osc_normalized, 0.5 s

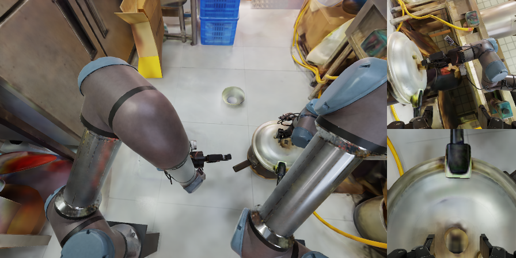R 525 -423 325, 0 -1 -100, 16 99 0, 65. L 375 -106 428, 15 -99 -2, -28 -6 96, 66. Camera 83 -3 1209, 48 7 -87, 8 -100 -4

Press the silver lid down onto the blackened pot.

[0.000, 0.001, -0.082, 0.000, 0.000, 0.000, -0.50, 0.000, 0.000, 0.000, 0.000, 0.000, 0.000, -0.50]
